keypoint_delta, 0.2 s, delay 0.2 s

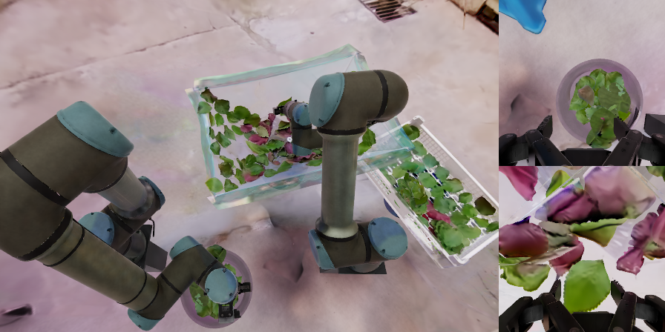R 183 979 803, -8 71 70, -98 7 -19, 74. L -53 991 34, 0 100 0, -100 0 -7, 85. Camera 1363, 1 89 45, 100 -2 0

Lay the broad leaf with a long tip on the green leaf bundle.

R500500500507500501494501499 L500500500
